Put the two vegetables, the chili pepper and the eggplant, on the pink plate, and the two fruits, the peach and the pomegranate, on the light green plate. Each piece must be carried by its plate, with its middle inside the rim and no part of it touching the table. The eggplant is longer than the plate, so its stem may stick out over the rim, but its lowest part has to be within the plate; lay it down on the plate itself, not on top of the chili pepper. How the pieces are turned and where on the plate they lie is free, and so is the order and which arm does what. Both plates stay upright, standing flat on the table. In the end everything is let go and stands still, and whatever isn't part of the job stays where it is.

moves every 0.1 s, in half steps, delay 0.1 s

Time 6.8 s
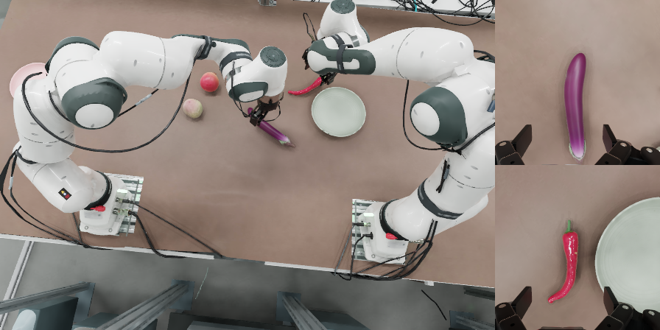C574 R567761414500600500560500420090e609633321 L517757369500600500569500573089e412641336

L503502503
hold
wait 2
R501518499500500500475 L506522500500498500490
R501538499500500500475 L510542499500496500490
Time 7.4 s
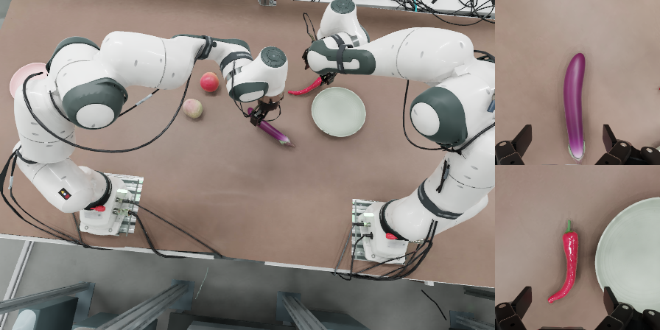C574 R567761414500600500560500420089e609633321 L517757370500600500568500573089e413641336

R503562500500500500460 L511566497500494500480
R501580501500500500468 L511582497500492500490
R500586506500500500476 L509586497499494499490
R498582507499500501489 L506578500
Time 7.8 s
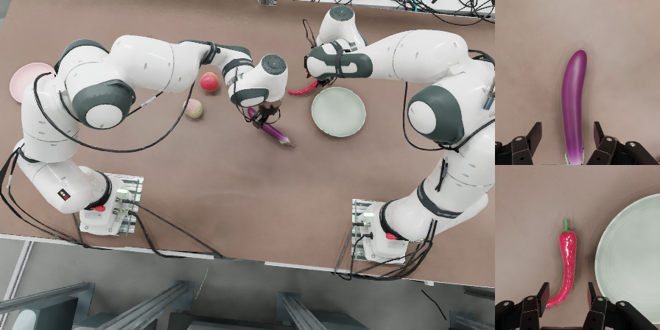C574 R567767413500600500560500420046e608634323 L518766369500600501566500575069e416645337

R500568508 L504562501500496500500
R500554508 L503546503
R498542510 L503534503
R500534511 L504526501
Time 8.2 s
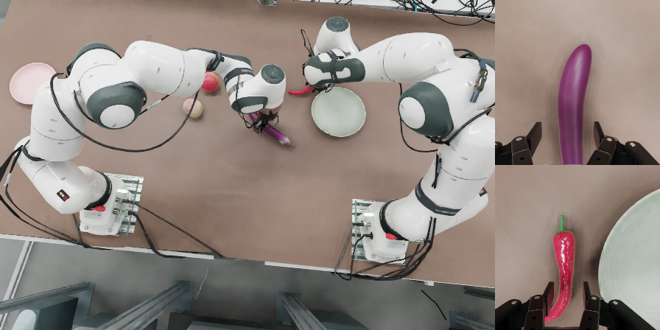C574 R567777413500600500560500420041e606638327 L518777369500600500565500576069e419650339

R500530511 L503522503
R500528511 L503518503
R500526511 L501518501
R500528511 L501518501
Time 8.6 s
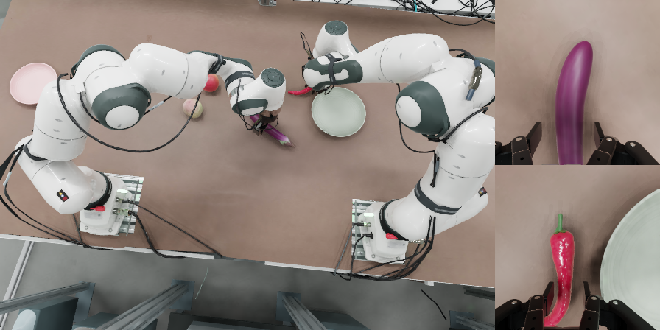C574 R567780413500600500560500420041e605640328 L519781369500600500565500576069e421652340

R498528513 L501518501
R498524513 L501514501
R498520513500500500460 L501508501499500499460
R498514513500500500460 L501504501499500499460
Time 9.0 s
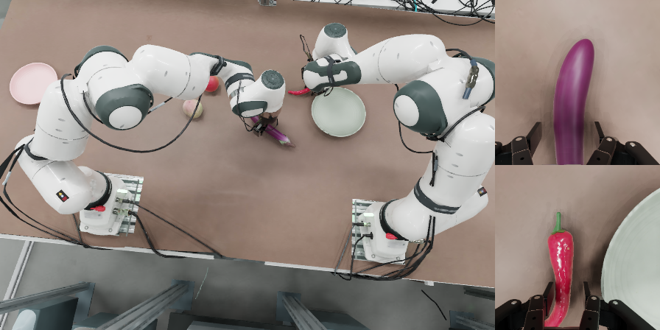C574 R567782412500600500560500420040e605641329 L519783369500600500565500576068e421653340

R500512514500500500461 L500500503500500500460
R498510513500500500477 L500498503500500500460
R498510513500500500482 L499498501500500500463
R498510513500500500483 L499498501500500500465
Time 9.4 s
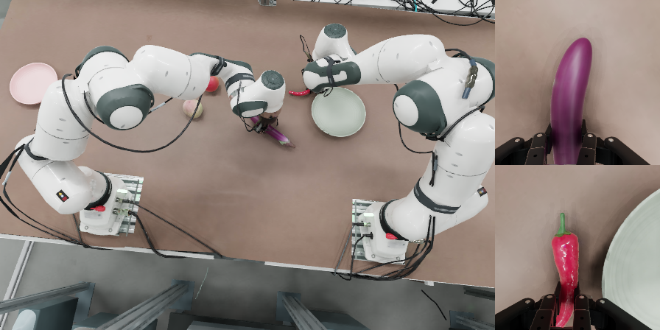C574 R567783413500600500560500420018e605641330 L519784369500600500565500576035e422654341

R498510513500500500483 L499498501500500500465
R498510513 L499498501500500500466
R498510513
R500510511
R500510511
R500510508
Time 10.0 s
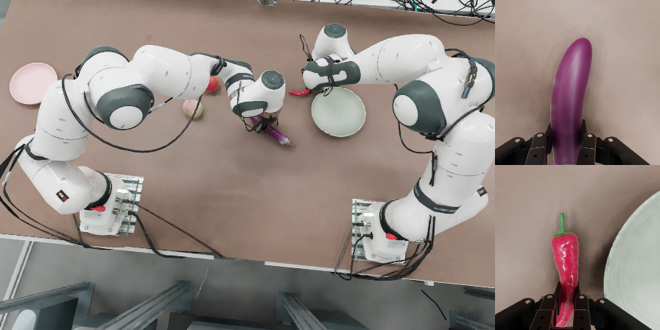C574 R567783413500600501560501420018e605641330 L519784369500600500565500576035e422654341

R501510507
R501510507
R503510506
R503510506
R503510506
R503510506
R503510506
R501510504
R501510504
R501510504
R501508504
R501508504
R501508504
R501508504
R501508504
R501498504 L499476499
R503486503 L497452500
R503474503 L484426504
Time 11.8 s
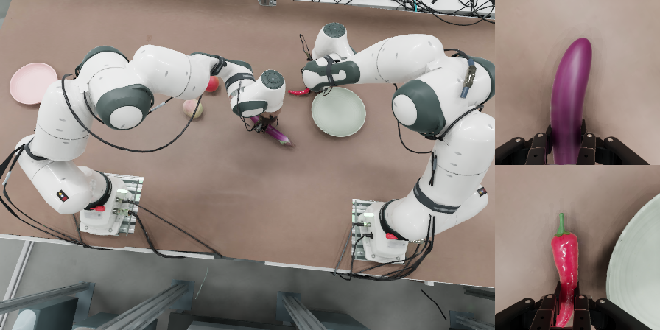C574 R567783414500600501560501420018e605641330 L519783370500600501565500576034e421653340

R503462500 L469410505
R503454494 L460410502
R500444486 L438422502494502500490
R496436479 L421436499492502500490
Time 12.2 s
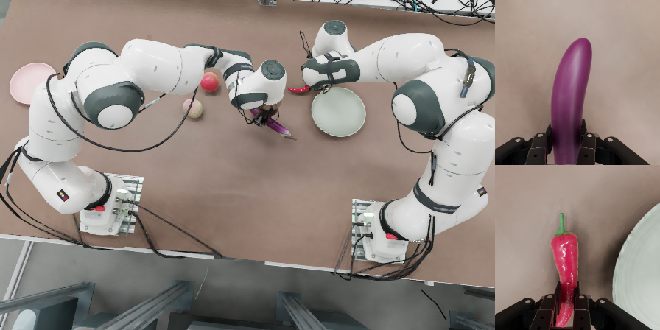C574 R566781416499600502560502420018e605641330 L518771373500600503564497577034e417647338

R495428474 L409446502490502498490
R482432464496498499490 L401454502490502498490
R471438456496496499490 L397458503490504498490
R462448450496496499490 L400462503492504497490
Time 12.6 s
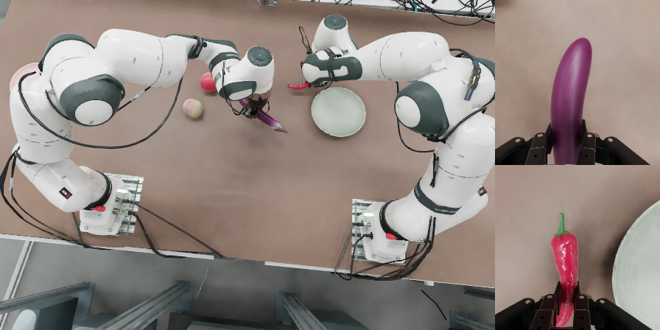C574 R564776417499600502560502420018e605640328 L507763377500600502564499577034e409639337

R457456447496496499490 L400466503493504496490
R457460444494496497490 L401468504493502496490
R460462444494494497490 L402472503496502496490
R460464447496494499490 L402474503496502496490
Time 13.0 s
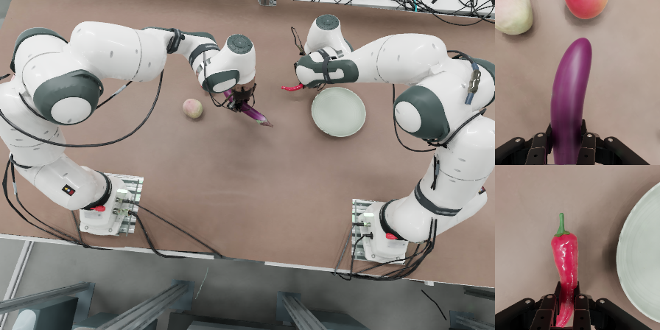C574 R557773413499600502563502422018e603638326 L493758381499600500565500576034e401632334

R461464449496494499490 L402476503494502494490
R462464450496494499490 L404478504494502494490
R462464450497494497490 L402480506496502493490
R461464451497494497490 L404480507496502493490
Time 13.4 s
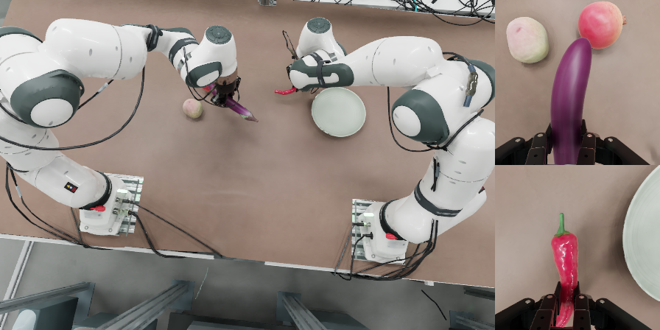C574 R549772409498600501565502424018e601638324 L479755385499600499565501576034e393627330

R461466451497494497490 L405482506497504494490
R461466451496492496490 L405482506497504494490
R461466451496492496490 L404484507499502493490
R462468453497492497490 L405484509499502493490
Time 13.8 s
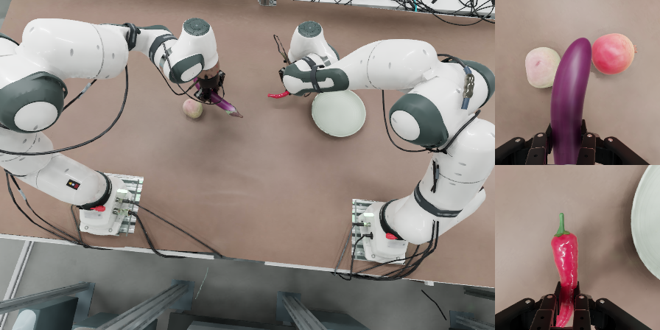C574 R542771405498600501568502427018e599638323 L465753388500600497566502575034e387623325

R461470454497492497490 L401486510499502493490
R461472454499492496490 L401486510499502493490
R462472456499492496490 L404486510499502493490
R460472456499492496490 L404488510499502493490
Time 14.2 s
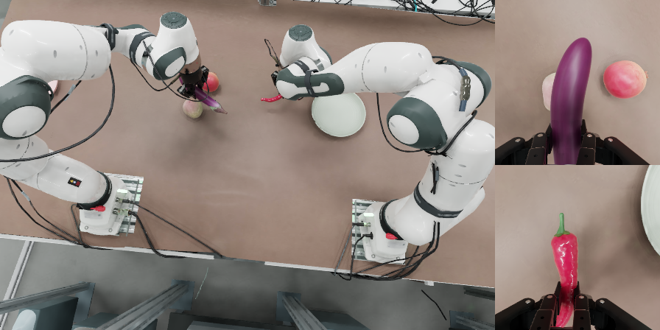C574 R535770400498600501571502430018e597638322 L450752391501600496567502575034e382620320

R460474456496492496490 L405488509499500493490
R461476457496492496490 L407488507499500493490
R461478460496492496490 L405490506499502493490
R458482463499492496490 L405490506499502493490
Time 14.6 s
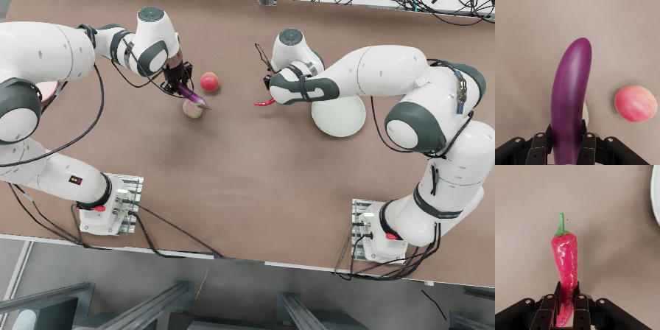C574 R528769396498600501574502433018e595638320 L436751395502600496567502574034e378619316

R458484463499492496490 L407490504497502494490
R457486461499492496490 L407490504497502494490
R457486461499490496490 L405490503496502493490
R458486463496490496490 L409490502497502491490
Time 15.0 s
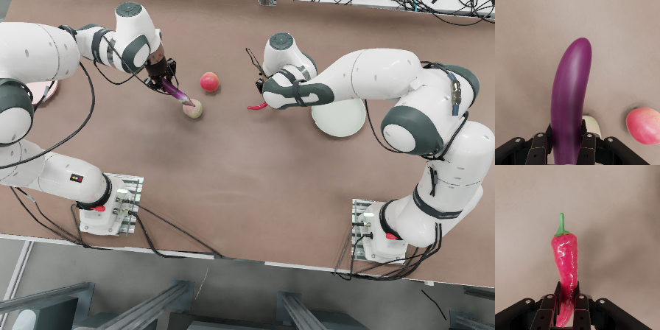C574 R520769392498600501577502436018e593638320 L421751398502600495567502574034e375618313

R457486464496492496490 L408490500497502491490
R457486464497492494490 L408490500499502493490
R455486465499492496490 L409490499497502494490
R455486463499490496490 L409490499496502493490
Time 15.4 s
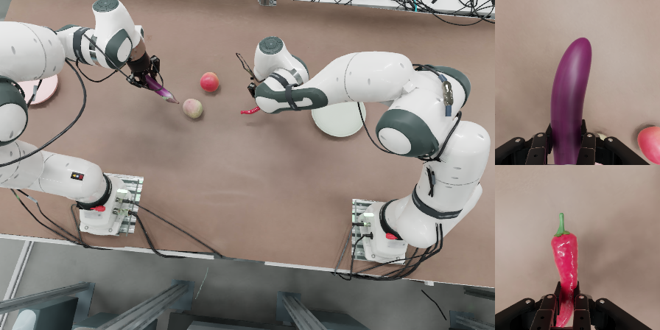C574 R513769388498600501580502440018e590640319 L406751400503600494568502574034e372617312

R455486463499490496490 L408490500496502493490
R457486464499492496490 L409492502499502493490
R458486466499492496490 L408494500499502493490
R457486464499492496490 L408494500500502494490
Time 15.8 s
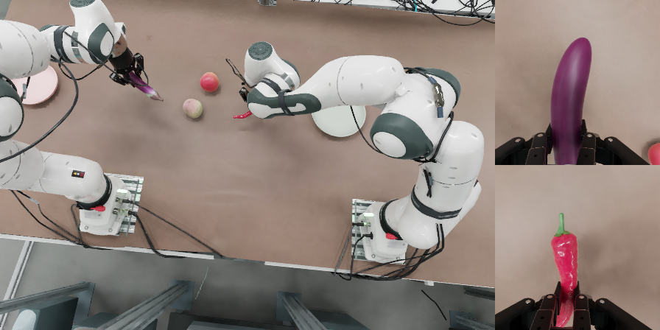C574 R506769384498600501583502444018e587642319 L392751402505600493568502574034e370617311

R458486466497492494490 L409494499499504496490
R457486464497492494490 L407492499499504496490
R455486465499492496490 L404492499499504496490
R455486465499492496490 L404494502
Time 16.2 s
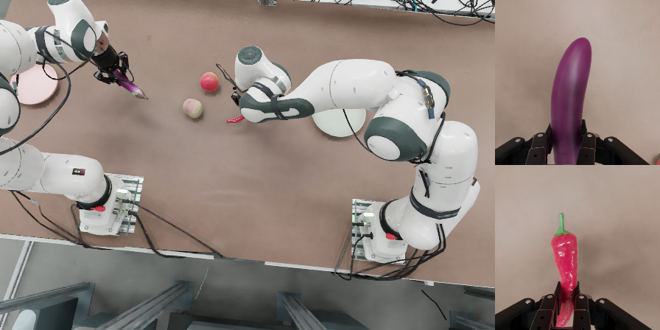C574 R498769380498600501585502447018e584644318 L378751403507599492568501574034e368617311

R457486464499492496490 L402494503
R457486464499492496490 L402494506497506497490
R455486465499492496490 L404496507497506497490
R455488465499492496490 L402498509497506497490
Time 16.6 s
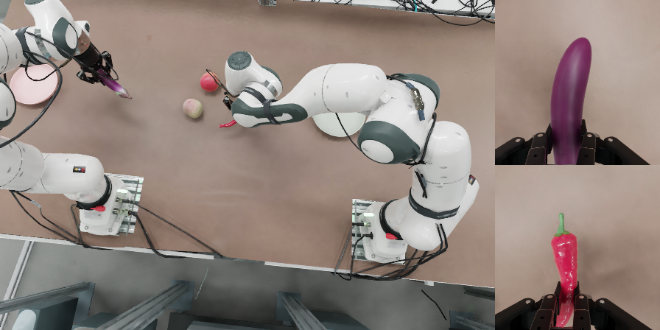C574 R491770376498600501587502451017e580646318 L364751404508599492568501574034e365617311

R455488465499492496490 L402502511496506499490
R455488465499492496490 L402506511496506499490
R455488465499494496490 L401510513496504499490
R454490467499494496490 L399512514496504499490
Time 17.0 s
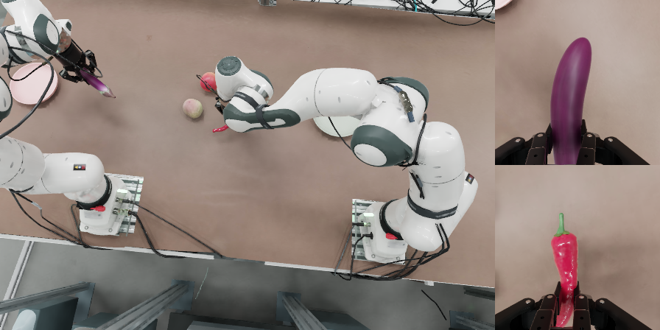C574 R484770372498600501589502455017e577649317 L349750404508599492568500573034e363617313

R454490467499494496490 L401512513494504497490
R455492468499494496490 L399512511494506497490
R455492468499494496490 L398514513494506497490
R458492468499494496490 L398514513496506499490
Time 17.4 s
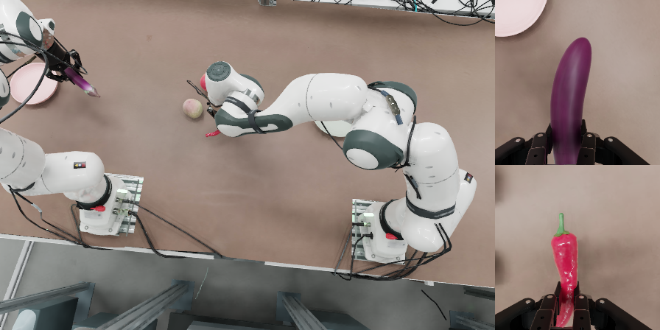C574 R477772369498600500591502458017e573653317 L335751405509599491568500573034e360618317

R459492470499496496490 L398516510496506499490
R464494471 L398516510496506499490
R465494473499496496490 L399516509496506499490
R472492477 L398518507494504497490
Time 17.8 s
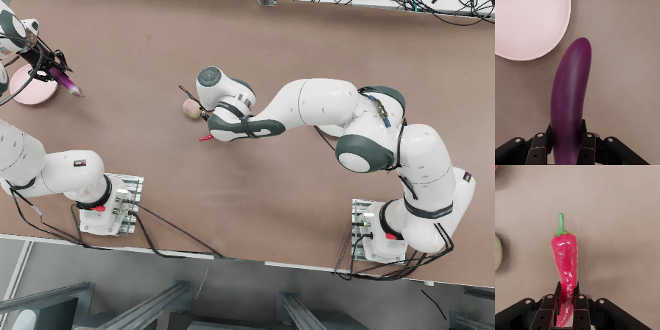C574 R471773365498600500591502460017e570657316 L321752406509599490569500572034e357620323

R480490480 L397520509494504497490
R486488483 L398522507494504497490
R490488484 L399524509497506497490
R490486484 L401526510497506497490
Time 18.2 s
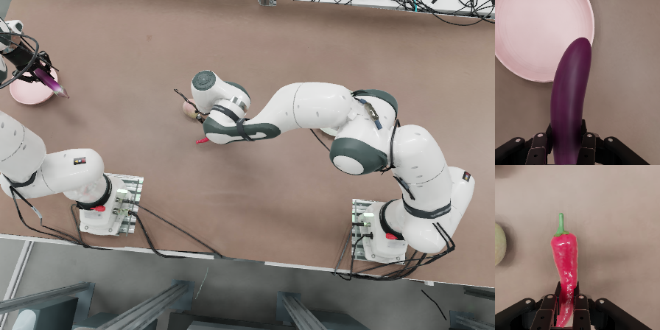C574 R467775364499600500592501461017e567660316 L306754405509599489569502572034e353623329

R492486483 L404528510497504494490
R492488483 L405532509497504494490
R495488483 L407538510499502493490
R496488484 L411540512499502493490
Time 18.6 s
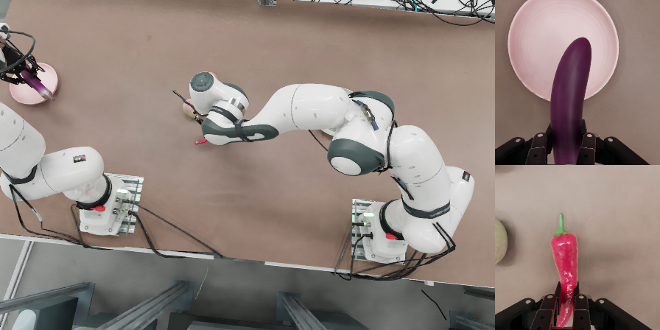C574 R466776363498600500592501461017e566662316 L291757405508599487570503571034e349626335

R497486486 L440532513502502493490
R499486487 L450536515502502493490
R499484487 L460536514502502493490
R500484489 L463536514502502493490
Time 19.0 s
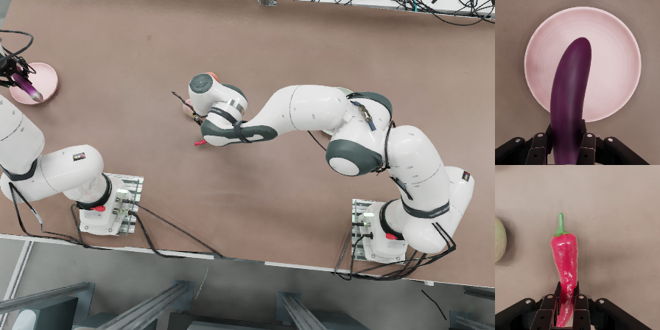C574 R465778363499600500592501461017e566663316 L281761404509599486571504571034e344631341

R502484487 L464536512502502493490
R502484487 L470530512503502494490
R502482487 L479528512503500494490
R500480489 L487526513503500494490
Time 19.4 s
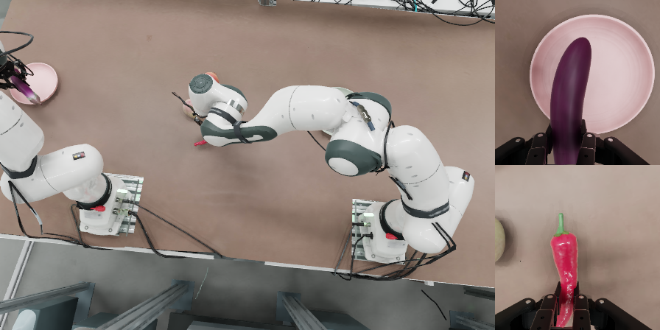C574 R465778363499600500592501461017e566664316 L276765404509598485571504570034e341634344

R500478489 L490526513504500493490
R500478489 L491528514504502493490
R502480487 L490528513506502494490
R502480487 L490530513504502496490
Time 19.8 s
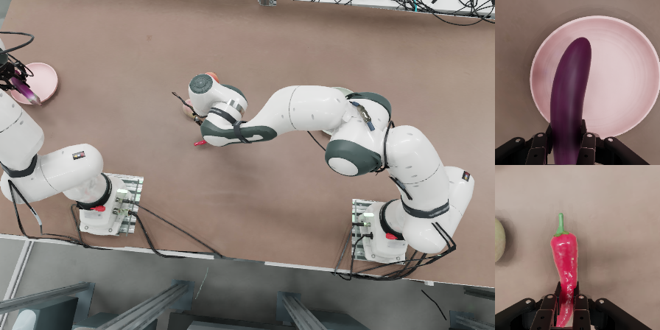C574 R465778363499600500592501461017e566664316 L274768404510598485571504571034e340636346

R502480487 L491524514504502496490
R502480487 L494520514504500496490
R502480487 L496514516507500496490
R502480487 L496512516507500496490
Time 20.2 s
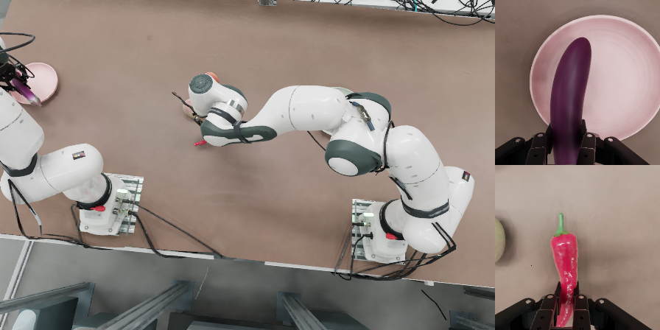C574 R465778363499600500592501461017e566664316 L274770404510598484571504570034e339637347

R502480487 L497510514507500496490
R502482490 L498510513506502494490
R504486496 L498510513506502494490
R506490497 L498510513506502494490
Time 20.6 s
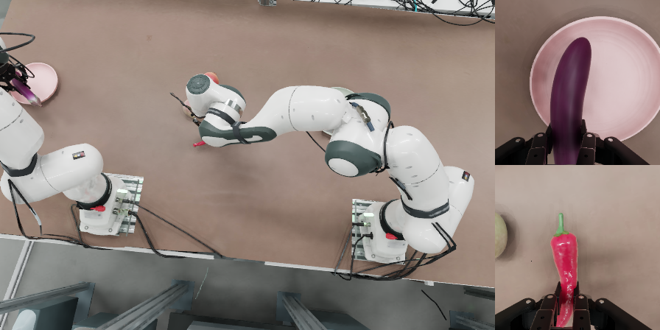C574 R464777362500600500592500461017e565664316 L273770404510598484571504570034e339637347

R507492499 L500510514504500496490
R507492499 L500510514504500496490
R507492499 L497510511
R506492497 L498508510
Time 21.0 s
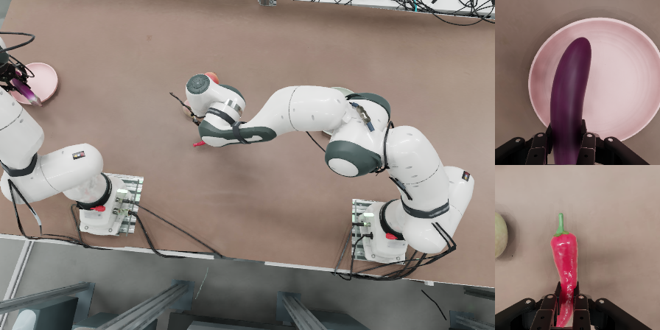C574 R464777362500600500592500461017e565664316 L273770405510598485571503570034e339637347

R506492497 L500508508
R506494497 L500508508
R506496497 L500508508
R506500497 L500508508
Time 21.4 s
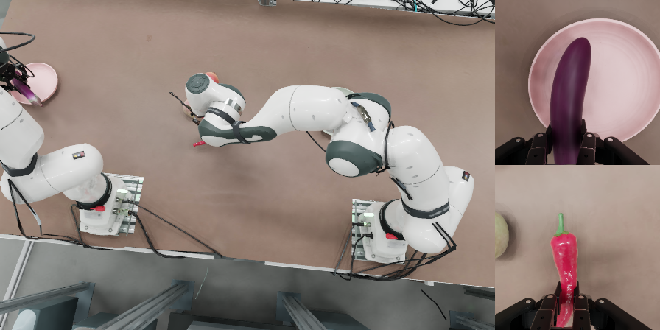C574 R464776362500600500592500461017e565663316 L273770405510598485571503570034e339637348

R506500497 L500506508
R506500497 L500506508
R506502497 L498506507
R506500497 L500506506
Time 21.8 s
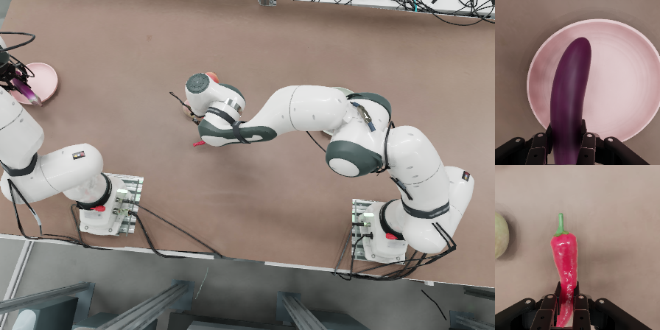C574 R464776362500600500592500461017e565663316 L273770405511598485571503570034e339638348

R506500497 L500504506
R506500497 L500504506
R506500497 L500504506
R506502497 L500504506
R506502497 L501504504
R506502497 L500504503
R506502497
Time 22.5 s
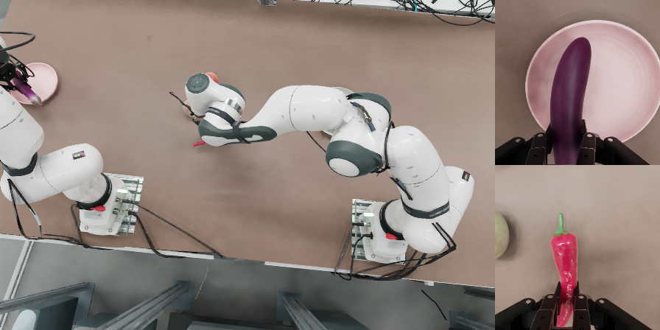C574 R464776362500600500592500461017e566663316 L273771406511598486571502570034e338638348

R506500497
R506500497
R504500499
hold
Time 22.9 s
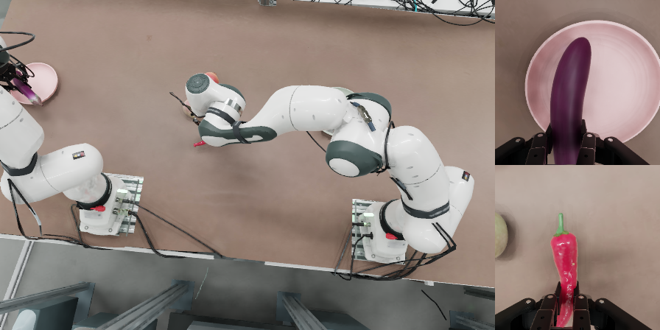C574 R465776361500600500592499461017e566663316 L273771406511598486571502570034e338638348

hold
R503510500 L500512500
R501522499 L499522501
R501532499 L499532501
R499538501 L497538503
R494540506 L497534503
R489538508 L499528504
